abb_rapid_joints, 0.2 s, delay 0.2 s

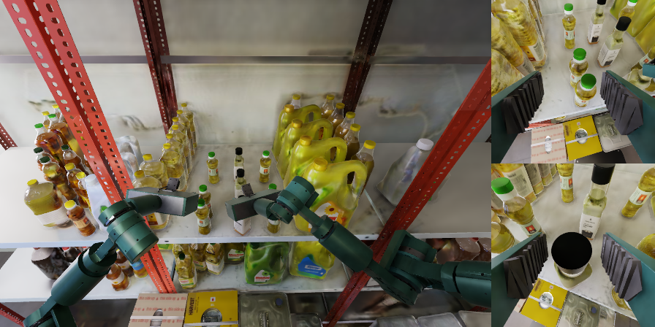R joints -54 94 54 -84 -8 71 34, 587 -5 170, 72 27 -64, 35 -94 0, 49. L joints 51 95 -52 -102 12 97 -40, 546 175 236, 75 -16 -64, -20 -98 1, 54. Torso joints 273. Base. Camera 55 1 757, 78 -2 -63, -2 -100 1
T_ROB_R: MoveAbsJ [-54.5,93.9,54.3,-83.8,-8.4,71.3,33.6], vmax, fine, tool0;
T_ROB_R: g_MoveTo 49.0;
T_ROB_L: MoveAbsJ [51.0,94.7,-51.6,-101.8,12.2,96.8,-39.6], vmax, fine, tool0;
T_ROB_L: g_MoveTo 54.3;
Set_torso [273.0];
Set_base [0.0,0.0,0.0];

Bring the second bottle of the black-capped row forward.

T_ROB_R: MoveAbsJ [-54.3,93.9,54.2,-84.0,-8.5,71.9,33.7], vmax, fine, tool0;
T_ROB_R: g_MoveTo 53.1;
T_ROB_L: g_MoveTo 53.9;
